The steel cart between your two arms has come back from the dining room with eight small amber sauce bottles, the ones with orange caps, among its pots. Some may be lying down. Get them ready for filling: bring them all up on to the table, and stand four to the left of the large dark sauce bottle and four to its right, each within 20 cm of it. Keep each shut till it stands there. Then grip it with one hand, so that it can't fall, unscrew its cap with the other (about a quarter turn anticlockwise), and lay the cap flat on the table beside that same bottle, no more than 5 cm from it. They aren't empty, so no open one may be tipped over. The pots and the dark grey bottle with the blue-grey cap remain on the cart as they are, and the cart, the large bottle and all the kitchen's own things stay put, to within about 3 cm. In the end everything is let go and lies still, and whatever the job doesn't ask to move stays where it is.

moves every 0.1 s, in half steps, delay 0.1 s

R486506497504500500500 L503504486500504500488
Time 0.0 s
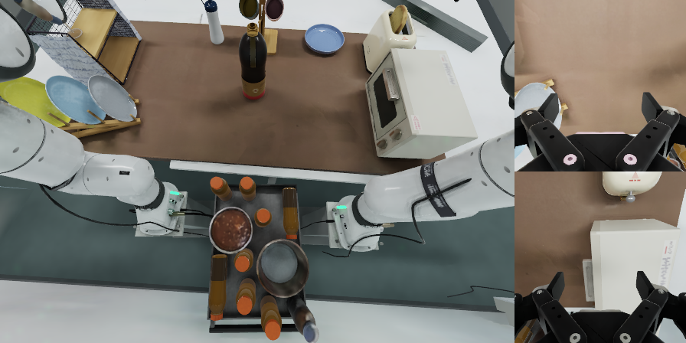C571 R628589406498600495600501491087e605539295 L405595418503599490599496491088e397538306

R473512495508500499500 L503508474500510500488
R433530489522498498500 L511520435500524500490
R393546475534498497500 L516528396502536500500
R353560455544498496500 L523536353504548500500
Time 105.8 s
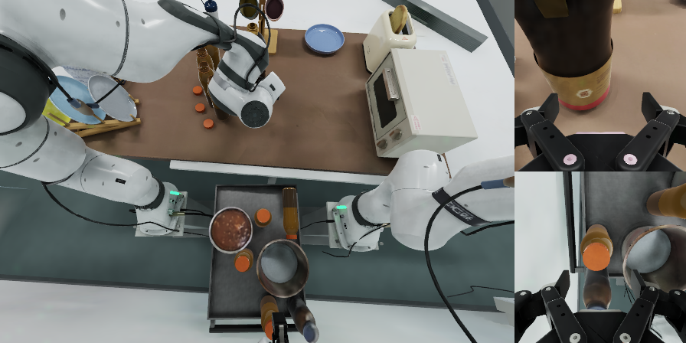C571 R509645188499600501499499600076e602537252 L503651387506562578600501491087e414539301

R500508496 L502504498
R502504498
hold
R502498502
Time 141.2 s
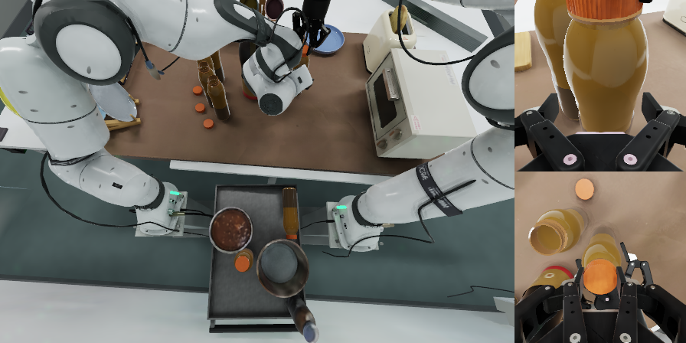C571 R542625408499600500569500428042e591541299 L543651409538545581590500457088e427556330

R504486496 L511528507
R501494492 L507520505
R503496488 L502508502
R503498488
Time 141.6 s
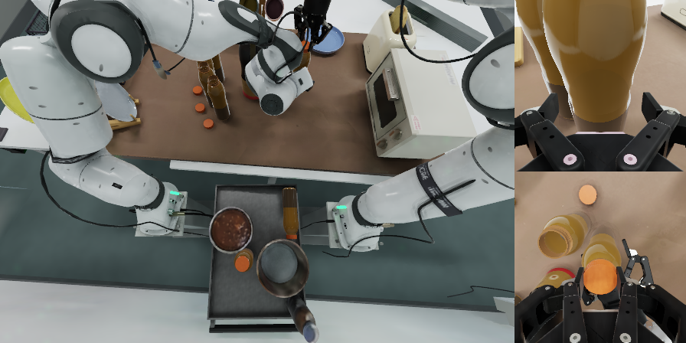C571 R543623408499600500568501427042e591541299 L544656410539546580590500456088e428558333

R501498490 L498492498
R501496492 L496492496
R499496494 L496492496
R499498494 L496494496
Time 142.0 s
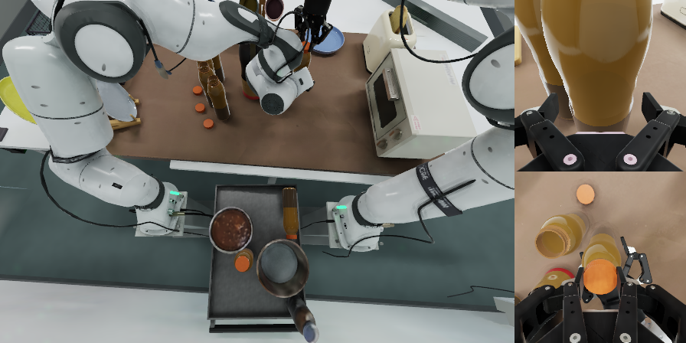C571 R543623408500600500568500427042e591541299 L545656410539546580590500456088e429559333

R499500494 L496494496
R500502496 L496494496
R500504496 L496494496
R502504496 L496494496
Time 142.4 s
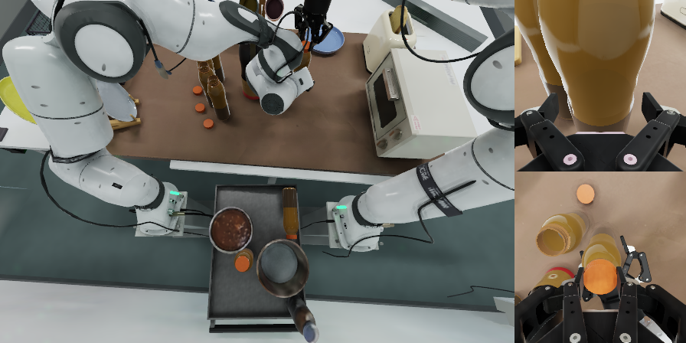C571 R543623407500600500568500427042e591541299 L545655410539546580590500456088e429559333

R502504498 L494494497
L494496497
L494498497
L494500497
L496500498
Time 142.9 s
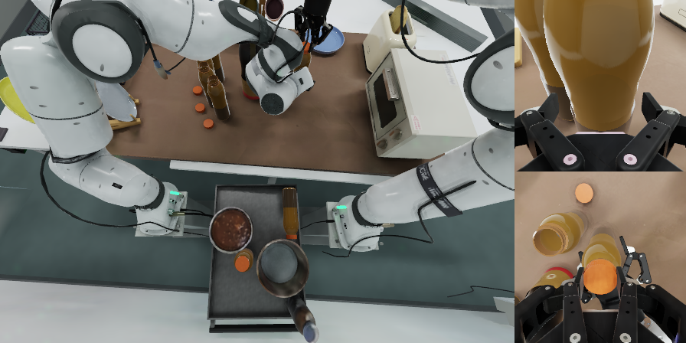C571 R543623407500600500568500427042e591540299 L545655410539546580590500456088e428558333

L496500500
hold
hold
hold
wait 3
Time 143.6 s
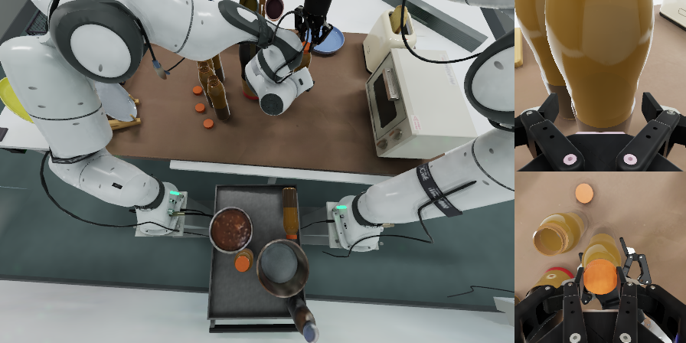C571 R543623407500600500568500427042e591540298 L544655410539546580590500456088e428558332

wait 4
R500504500
R500508500
R500514500500500502490
R500518500502500504490
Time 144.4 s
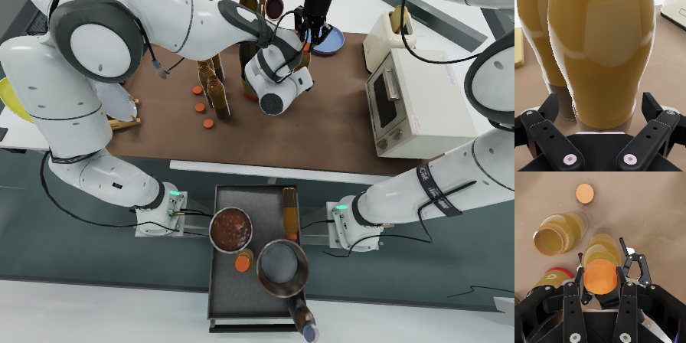C571 R543624407500600500568500427042e591540298 L544655410539546580590500456088e428558333

R500518500
R500516498
R502510496
R502502496
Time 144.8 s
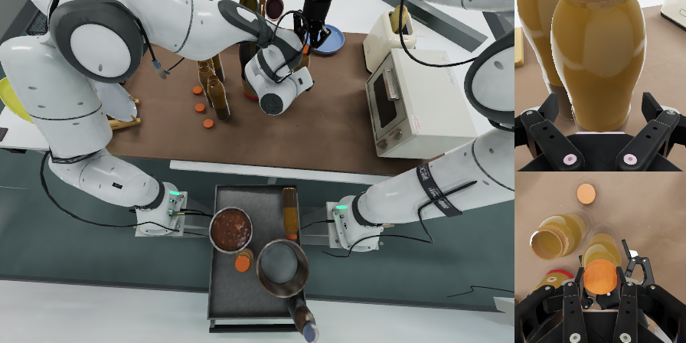C571 R543627408499600501568502427042e591540298 L544655410539546580590500456088e428558333

hold
hold
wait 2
R500498498500498504518
R498498498500498504518
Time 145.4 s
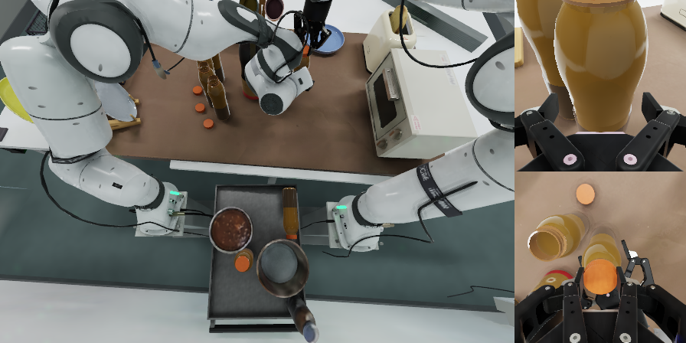C571 R543627407499600502568502427042e591540298 L544654410539546580590500456088e428558332

R496500498498498504518
R496500496498498502512
R498506496
R498510496
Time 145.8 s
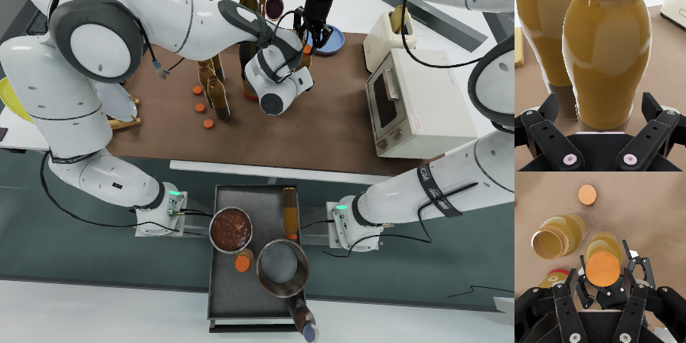C571 R543625408498600503568503427060e591540297 L544654410539546580590500456088e428558332

R498508496
R498506500
R498504502
hold
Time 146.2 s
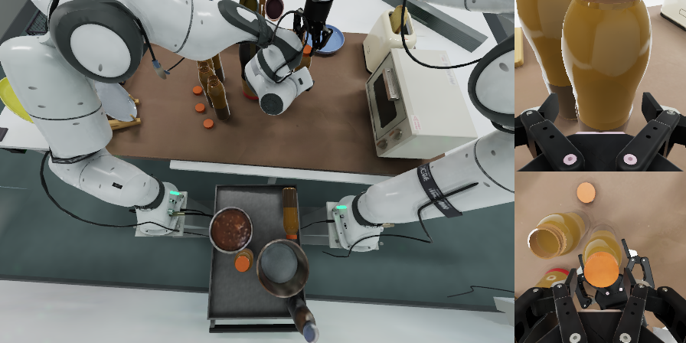C571 R543626407498600502568503427060e591540297 L544654410539546580590500456088e428558332

hold
R498502502498500500460 L500502500500498500460
R498502502498500500460 L500502500500498500460
R498502502498500500460 L500502500500498500460
R498502502498500500460 L500500500502500500460
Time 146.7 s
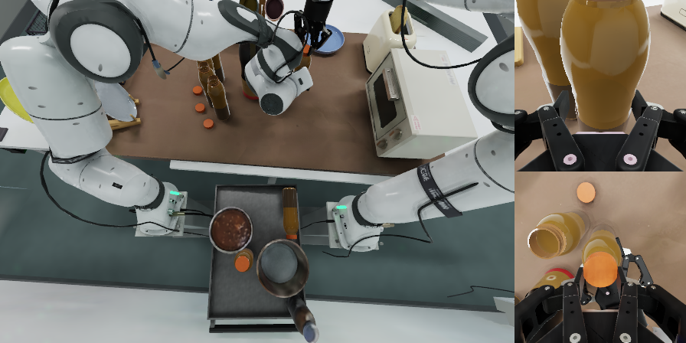C571 R543626407498600502568503427042e591540297 L544655409539546580590499456059e428558332

R500502502500500500460 L498502504502500500460
R500502502500500500460 L498502504502500500460
R500502502500500500460 L498502504502500500460
L498502504
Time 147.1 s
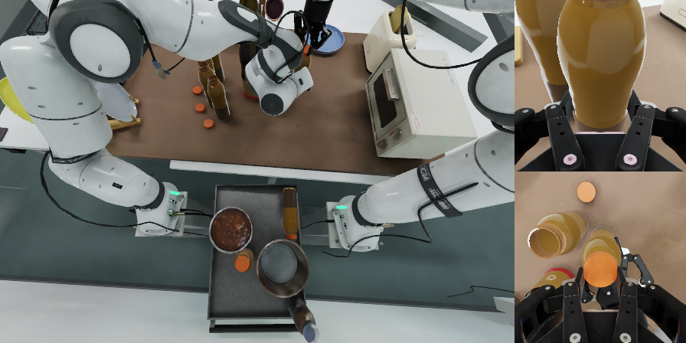C571 R543626407498600502568503427042e591540297 L544655409539546580590499456059e428558332

L498502504
L498502504
L498502504
R500502502500484500490 L498502504
R500500502500468500490 L498504504
R500500502500440500490 L498504504
R500500502500418500490 L498504502
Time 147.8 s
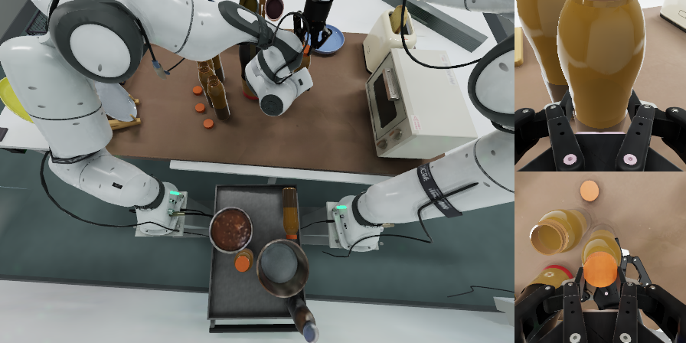C571 R543626407497600502578503437042e591540297 L544655410539545580590499456059e428558332

R500500502500398500490 L500504502
R500500502500386500490 L500504502
R498500502500382498490 L502504500
R498500502500382498490 L502504500
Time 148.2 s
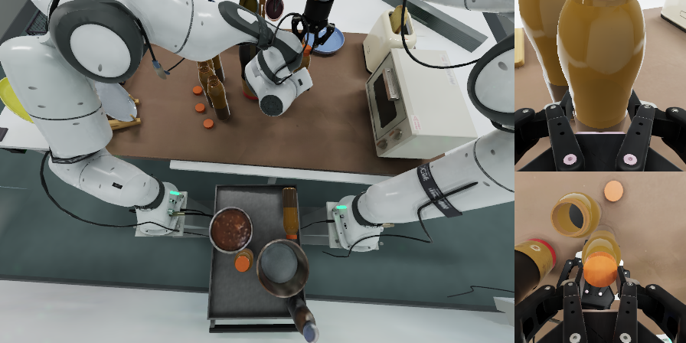C571 R543626407497600501599503489042e591540298 L544654410539545580590500457059e428558332

R496500502500388498490 L502504500
R494500503500394498490 L502504500
R494500503500402498490 L502504500
R492500501500410498490 L502504498
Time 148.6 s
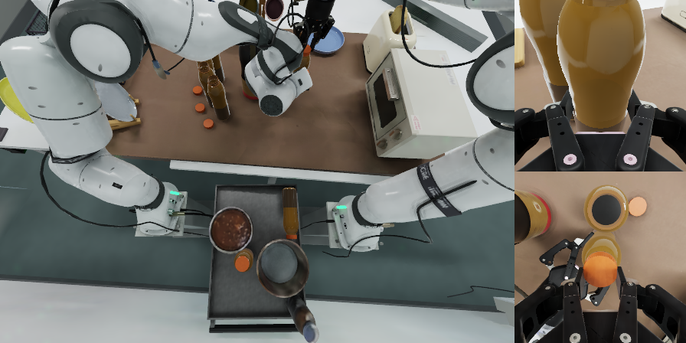C571 R544626407496600499590504544042e591540298 L544655410539545580590500457059e428558332

R490500501500418496490 L502504498
R490500499502422496490 L502504498
R488500499502428496490 L502504498
R488502497502432496490 L502504498
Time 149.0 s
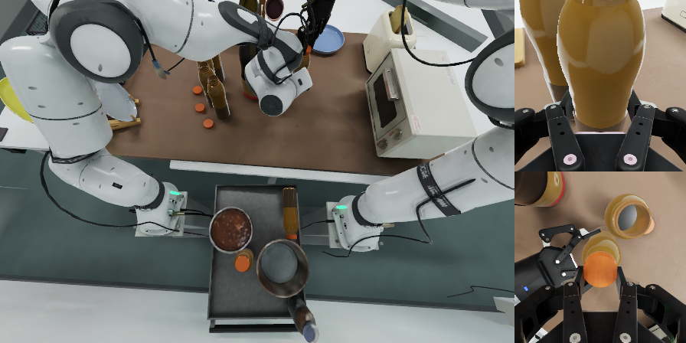C571 R544626408496600498565504576042e592541299 L544655410539545580590499457059e428558332

R488500497500448496490 L504504498
R487498495500464496490 L504504498
R485490495500480496490 L504504498
R485480495500488496490 L504504498
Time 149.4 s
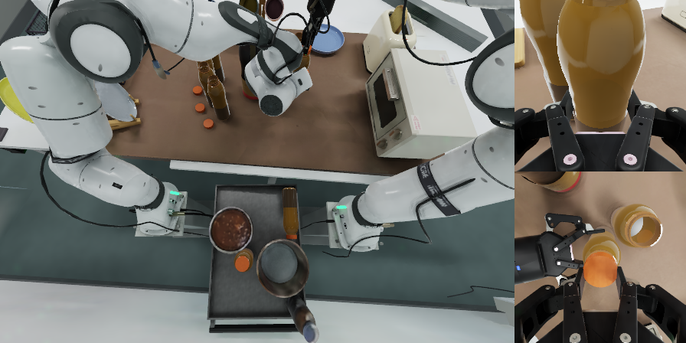C571 R544625408496600498548504588042e592541299 L544655410539545580590499457059e428558332

R485470495500494496490 L504504498
R485462495500496496490 L504504498
R485468495 L504504498
R487476495 L504504498
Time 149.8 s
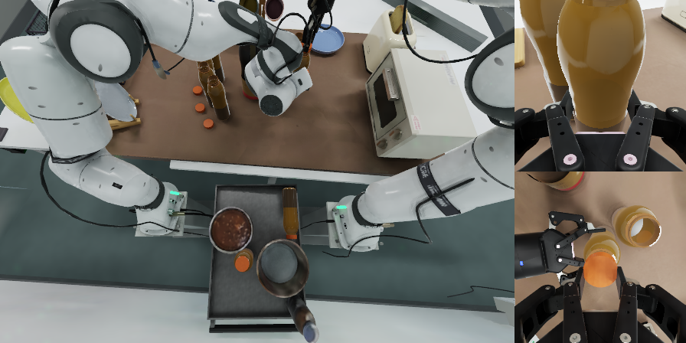C571 R544622407497600497546504589042e592541299 L544655410539545581590500457059e428558332

R492486499 L504504498
R496488500 L504504498
R498490502 L504504498
R498490502 L502504498
R498490502 L502504498
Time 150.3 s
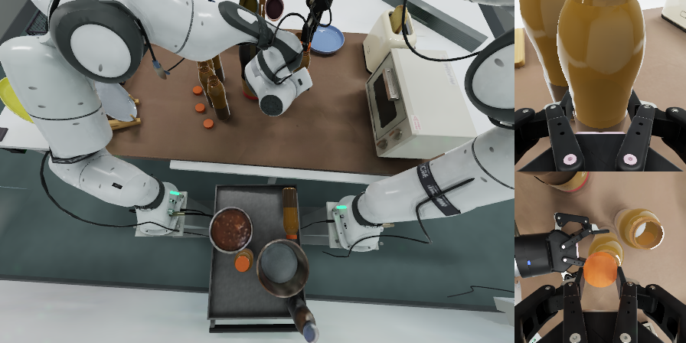C571 R542621407497600497545504589042e591541299 L544655410539545581590500457059e428558332

R502494502 L502504498
R502496504 L502504498
R504500502 L502504498
L502504498
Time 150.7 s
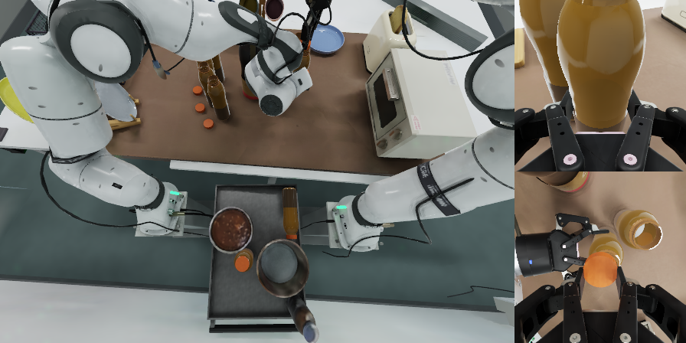C571 R543620407498600497545503589042e591541299 L544655410539545580590500456059e428558332

L502504498
L502504498
L502504498
L502504498
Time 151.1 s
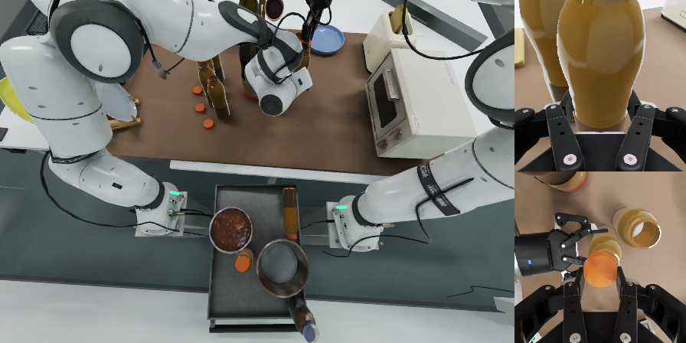C571 R543620407498600498546503589042e591541299 L544655410539545580590500456059e428558332

R512502501 L502504498498500502529
R524502502 L502504498498500502529
R561500506500498502490 L496504484498500500529
R593500507 L489498475500498500520
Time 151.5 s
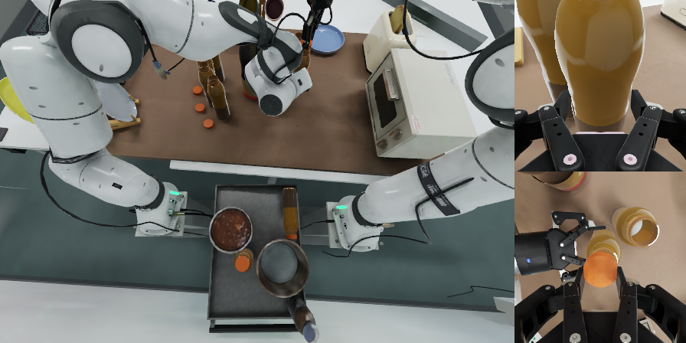C571 R545620408498600498547503588042e592541299 L544657410539546579590500456080e428558333

R607508505502496504490 L474484440500498500507
R608514497503494506490 L459472410
R579540488503494506490 L437458374498500498500
R550562481505494508490 L416442350498502498500
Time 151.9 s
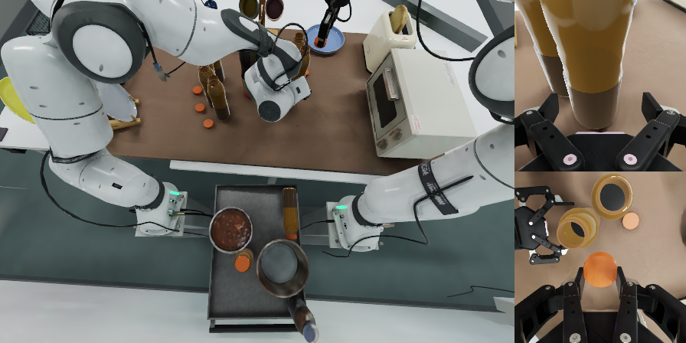C571 R561623412499600497546503589042e594541300 L542662400540551576588501453088e428556329

R520602476505496510490 L389432342496502500500
R505634473505496512490 L368428345496502502500
R500656476505496512490 L338432372496502504500
R498670480503496512490 L315438396496502504500
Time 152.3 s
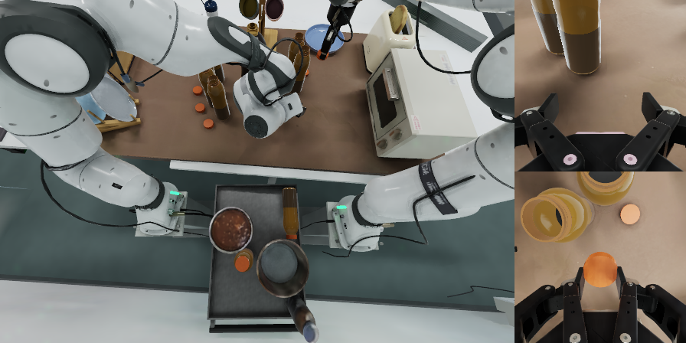C571 R564639411498600498545503589042e595541301 L532659376544558569585499447088e421546314

R493668487503496512490 L307444439496500504500
R487662491503496510490 L308450471498498504500
R485632495503498508490 L345454496
R487602495503498506490 L382460506504494500500
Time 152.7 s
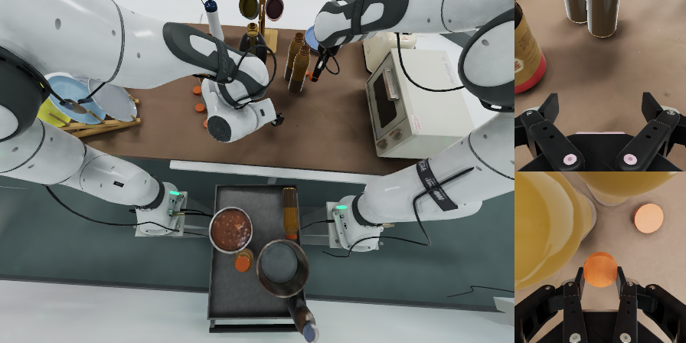C571 R562664409494600498544504589042e595544308 L508656368544564563583499444088e412538295

R492568497 L428466505506494497500
R496544498 L460470504508494497500
R500522498 L477472506508494495500
R504508498 L481472506508496495500
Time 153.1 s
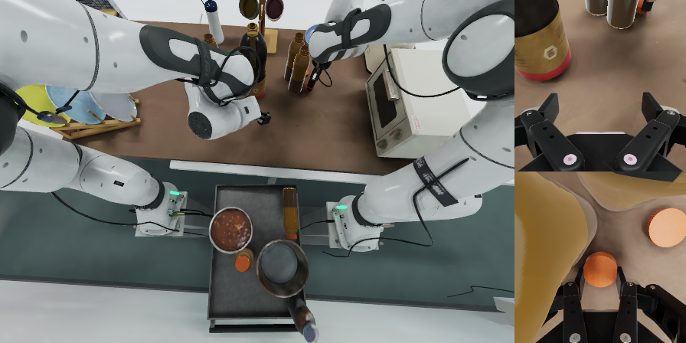C571 R560673409492600497544506589042e595547313 L501655367543565563583500444088e408537288

R506502497 L482472506508496495500
R506502497 L482472506508494495500
R506502495 L482472506508494495500
R506502495 L486472505508496497500
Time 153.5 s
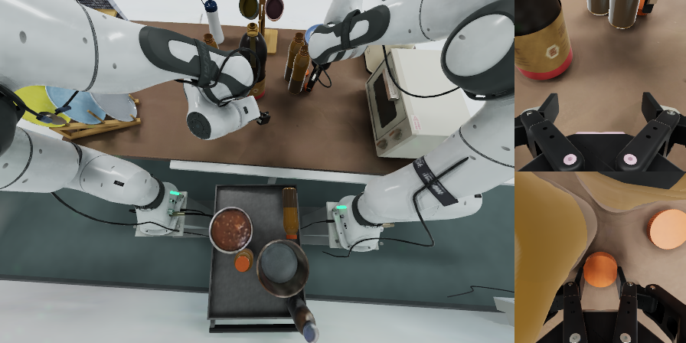C571 R560674410492600498544505590042e595547314 L500655368542564564584499445088e408537287

R506500495 L492476503508498497500
R507498493 L498482500506500497500
R507498493 L502492500
R507498493
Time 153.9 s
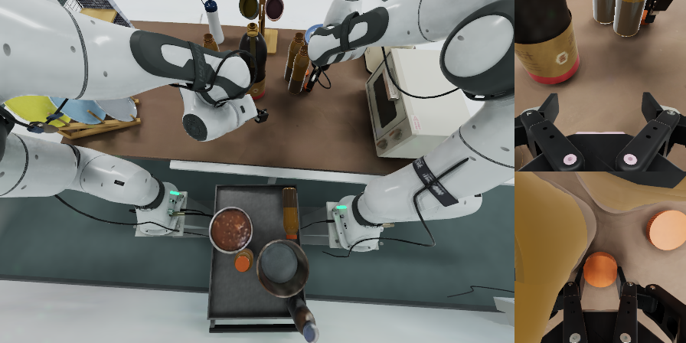C571 R560674410493600499544504590042e595547313 L499651368543561566584500446088e407537283

R507498493 L504506502
R507498493 L504506504
R505498493 L504506504
R504498496 L504506502
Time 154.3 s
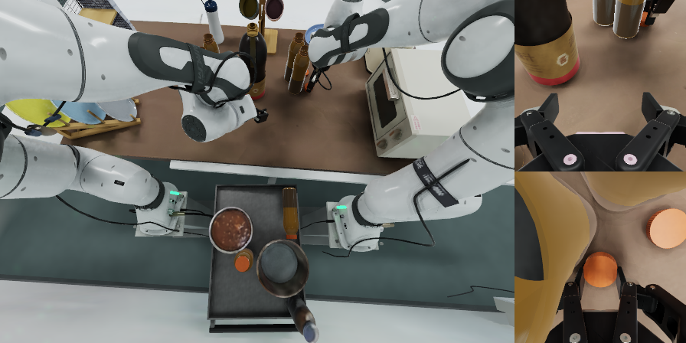C571 R561674409493600500544503590042e595547313 L499651368543561567584500446088e406537282

L504506502
L504506502
L504506502
L504506502
L504506502
L504506502
L504506502
